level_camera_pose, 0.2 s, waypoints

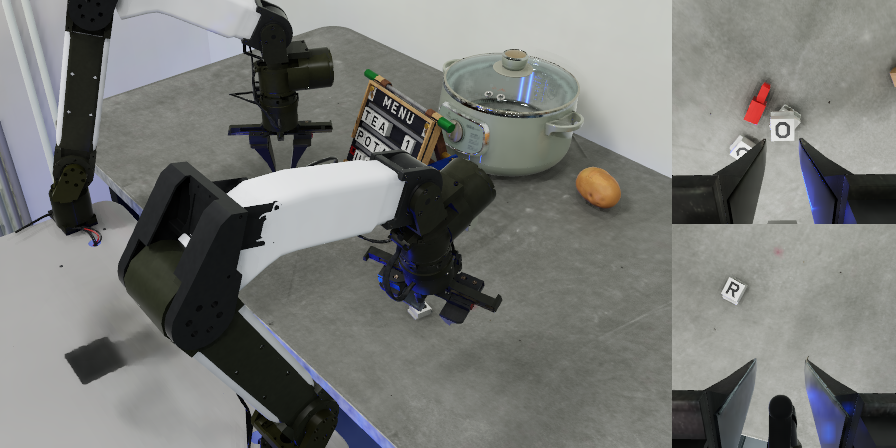R 121 635 649, 19 94 27, 82 0 -57, 37. L -88 677 1029, 1 100 -1, 100 -1 4, 25. Camera 736, 0 61 79, 100 0 0
R530659412519594527582500443037 L478669507501600499600499504025

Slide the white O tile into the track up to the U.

R530659412519594528582500443037 L478670507501600499600499503034
